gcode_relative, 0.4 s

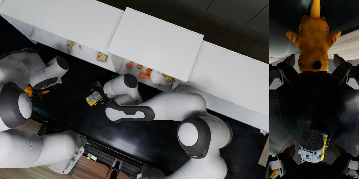R 295 212 46, -30 49 -82, -45 -83 -33, 85. L 164 544 96, -58 55 -60, -70 -72 1, 85. Camera 221 -42 1197, 16 7 -98, 40 -92 0

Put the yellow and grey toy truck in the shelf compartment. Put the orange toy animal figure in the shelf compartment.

T1 G91 G1 X0.2 Y0.2 Z-0.5 A0.1 B0.0 C-0.3 S31.4
T2 G91 G1 X0.2 Y-0.3 Z-0.3 A-0.2 B-0.1 C0.2 S30.2
